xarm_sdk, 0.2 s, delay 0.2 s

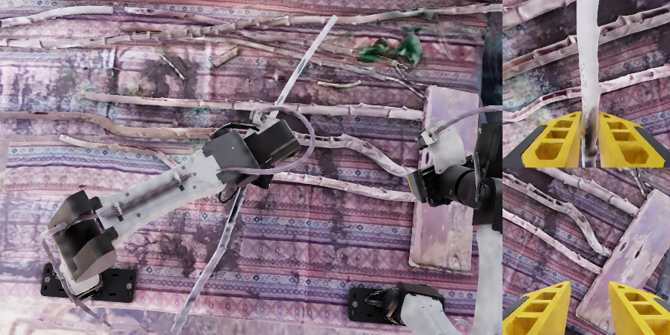R 250 -323 222, 36 17 -92, 45 -89 1, 35. L 266 -4 124, 24 -9 -97, -31 -95 1, 13. Camera 52 -17 1045, 22 2 -98, 8 -100 0
right.set_servo_cartesian([249.7, -323.0, 222.3, 179.2, -23.3, 26.9])
right.set_gripper_position(315)
left.set_servo_cartesian([266.0, -4.4, 124.4, 179.6, -15.0, -17.9])
left.set_gripper_position(118)

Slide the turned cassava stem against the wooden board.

right.set_servo_cartesian([195.8, -207.2, 209.2, 179.8, -29.9, 41.1])
right.set_gripper_position(362)
left.set_servo_cartesian([243.0, 52.3, 122.7, 180.9, -16.9, 19.4])
left.set_gripper_position(0)
